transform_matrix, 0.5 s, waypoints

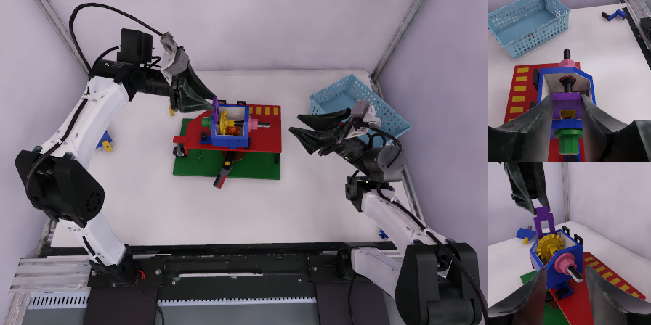R 294 -158 305, 52 80 29, 84 -54 -1, 39. L 365 58 308, -8 -98 -15, -99 9 -5, 25. Camera -89 -10 837, 47 -2 -88, -2 -100 1
right matrix: -0.151 0.840 0.522 0.294 -0.250 -0.543 0.802 -0.158 0.956 -0.009 0.292 0.305; gripper: 0.039
left matrix: -0.062 -0.995 -0.083 0.365 -0.150 0.092 -0.984 0.058 0.987 -0.049 -0.155 0.308; gripper: 0.025

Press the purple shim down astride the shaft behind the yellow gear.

right matrix: -0.152 0.841 0.520 0.295 -0.253 -0.541 0.802 -0.158 0.956 -0.010 0.295 0.305
left matrix: -0.034 -0.996 -0.078 0.368 -0.184 0.083 -0.979 0.054 0.982 -0.019 -0.186 0.292; gripper: 0.000
